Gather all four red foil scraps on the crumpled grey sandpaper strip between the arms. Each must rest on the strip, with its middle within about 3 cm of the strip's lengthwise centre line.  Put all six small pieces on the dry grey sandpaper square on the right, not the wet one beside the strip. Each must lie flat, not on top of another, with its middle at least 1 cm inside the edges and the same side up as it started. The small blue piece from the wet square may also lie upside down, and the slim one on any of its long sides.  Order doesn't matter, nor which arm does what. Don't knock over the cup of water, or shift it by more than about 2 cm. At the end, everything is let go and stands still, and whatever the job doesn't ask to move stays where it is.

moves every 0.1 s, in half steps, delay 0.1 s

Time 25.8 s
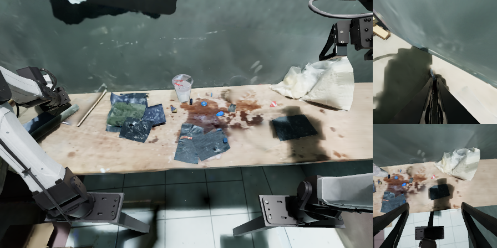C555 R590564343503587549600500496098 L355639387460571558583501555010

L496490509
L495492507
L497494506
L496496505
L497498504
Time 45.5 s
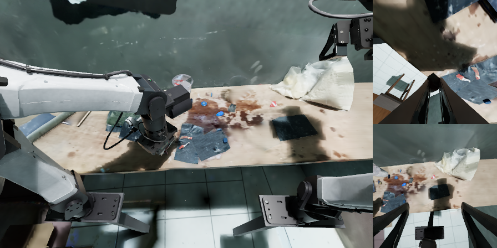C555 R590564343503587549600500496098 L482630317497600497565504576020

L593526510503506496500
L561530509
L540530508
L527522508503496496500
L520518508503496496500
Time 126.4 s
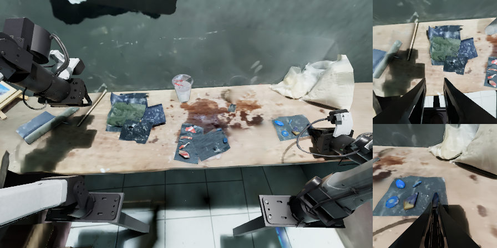C555 R611637340483553583598501519011 L421597342501592540600500496034

hold
hold
hold
R502502499500502500523
R500502500500502500523
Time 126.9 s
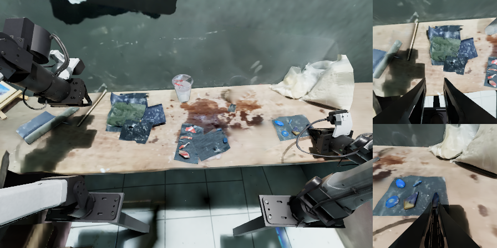C555 R611637340483553583598500519018 L421597342501592540600500496034

R500502500500502500515
hold
hold
hold
R499490498
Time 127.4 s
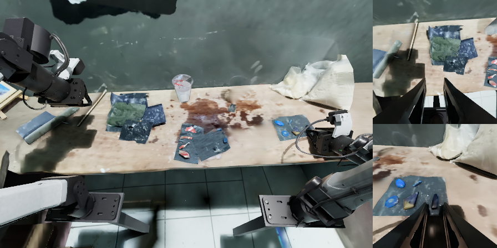C555 R611637340484553583598499519033 L421597342501592540600500496034

R499478498
R476458497492502502500
R454438495488502502500
R411442490470506502500
R374464480450510508500
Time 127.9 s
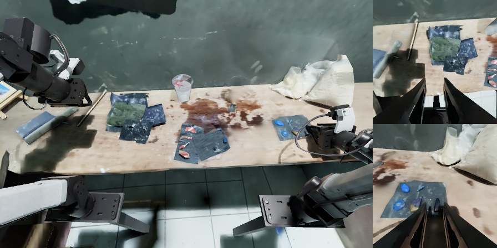C555 R606627342486554583598495520033 L421597342501592540600500496034

R359500468435518514500
R371524452424528515500
R393532450421536510500
R408518458426540500500
R408500467431544493500
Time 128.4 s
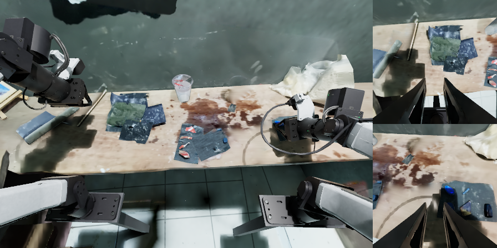C555 R573628338480581556597508523033 L421597342501592540600500496034

R403500470431546489500
R393500468428548483500
R388498466428548479500
R396498469437546479500
R406500468446542479500
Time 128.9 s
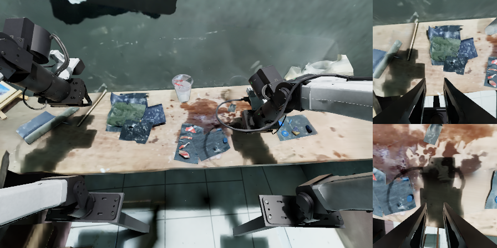C555 R544629336490598517599509506033 L421597342501592540600500496034

R434508465460534480500
R451512467471526484500
R478512471482518487500
R492510480488512490500
R502504487494506492500
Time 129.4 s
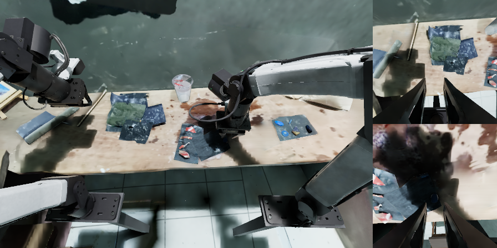C555 R532634332497600502600503492033 L421597342501592540600500496034

R504500491495504494500
R503498492496500493500
R503496492497500495500
R503496492497500495500
R503494494497498495500
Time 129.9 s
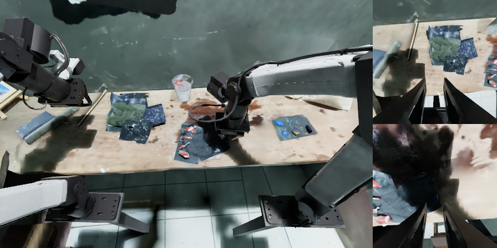C555 R532635332498600501599502490033 L421597342501592540600500496034

R503494494497498495500
R503494494
R503494494
R504494495
R504496498
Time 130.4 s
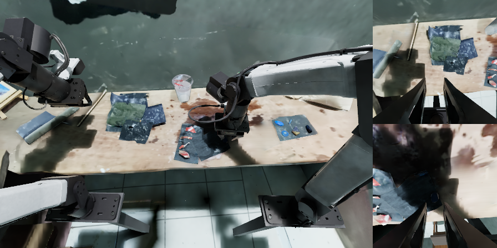C555 R532634331499600500600501490033 L421597342501592540600500496034

R504498498
hold
hold
hold
hold
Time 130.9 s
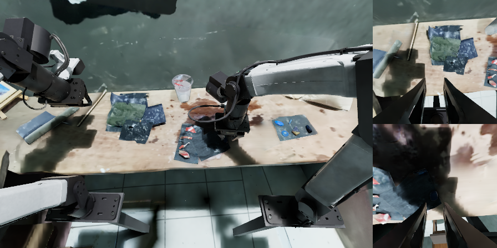C555 R532634331500600499600500490033 L421597342501592540600500496034

R499506503
R496512505
R496516505
R496518505
R495514507
R495510507
R495508507
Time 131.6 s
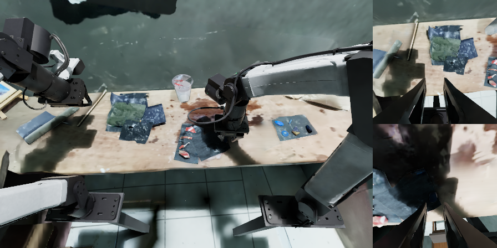C555 R532636330501600497600499491033 L421597342501592540600500496034

R495508507
R495508507
R497508506
R497508504
R500508500
R501512497
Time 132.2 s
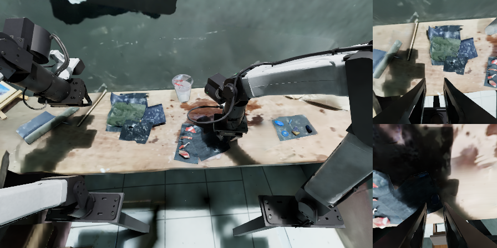C555 R531636331500600499600500490033 L421597342501592540600500496034

R503516496
R502518499
R502518499
R500514500
R502508499
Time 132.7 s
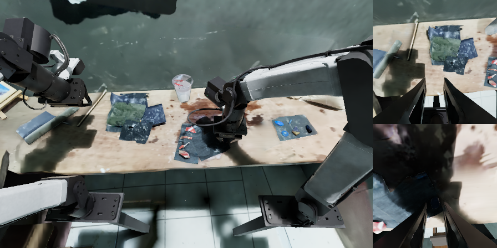C555 R531639331500600499600500490033 L421597342501592540600500496034

R502504499
R504504498
R503502496
R503502496
hold
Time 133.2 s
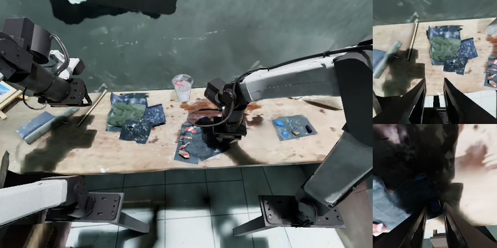C555 R531640331500600500600500490033 L421597342501592540600500496034

hold
R502500499499498498476
R502500499500498500476
R502500499500498500487
R502500499500498500495
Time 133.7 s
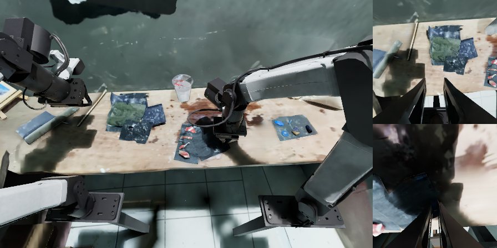C555 R531640331500600500600500490015 L421597342501592540600500496034

R502500499500498500495
R502500499500498500495
R502500499500500500504
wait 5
R502488499
R502476499
R521450505500504500500
R540426511500510500500
R584416526500528500500
R618416544504546503500
R645436548503558501500
